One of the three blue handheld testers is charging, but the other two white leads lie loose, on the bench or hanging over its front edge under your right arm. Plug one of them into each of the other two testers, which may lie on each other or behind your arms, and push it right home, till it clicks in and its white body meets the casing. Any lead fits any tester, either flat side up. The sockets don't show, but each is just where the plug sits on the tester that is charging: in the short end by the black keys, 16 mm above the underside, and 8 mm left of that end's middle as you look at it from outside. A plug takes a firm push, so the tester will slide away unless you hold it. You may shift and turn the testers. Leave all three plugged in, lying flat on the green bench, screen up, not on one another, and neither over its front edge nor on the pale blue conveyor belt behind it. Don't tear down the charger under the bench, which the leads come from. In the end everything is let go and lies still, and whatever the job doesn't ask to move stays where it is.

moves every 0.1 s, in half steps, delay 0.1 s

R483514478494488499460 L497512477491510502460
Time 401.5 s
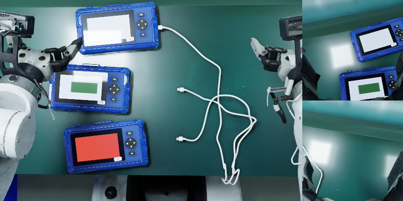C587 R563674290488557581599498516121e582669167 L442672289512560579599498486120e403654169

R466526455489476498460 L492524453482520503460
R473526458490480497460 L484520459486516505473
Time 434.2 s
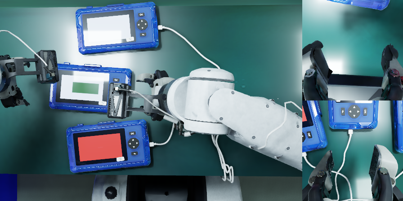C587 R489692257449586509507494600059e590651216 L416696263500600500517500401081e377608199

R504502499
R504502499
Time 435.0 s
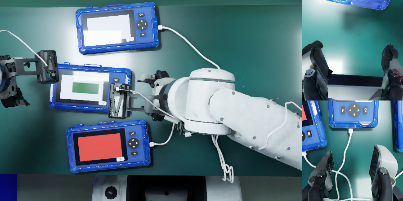C587 R489693256450586509508494600059e590651216 L416697263500600500517500401081e377608200

hold
hold
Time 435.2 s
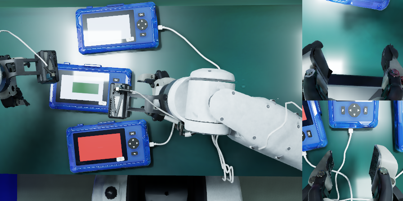C587 R489693256450586509508494600059e590651216 L416697263500600500517500401081e377608200

hold
hold
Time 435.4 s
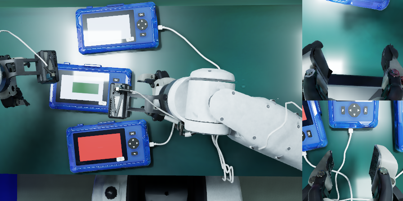C587 R489693256450586509508494600059e591651216 L416697263500600500517500401081e377608200

hold
hold
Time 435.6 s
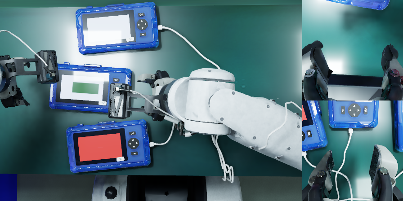C587 R489693256450586509508494600059e591651216 L416697263500600500517500401081e377608200

done
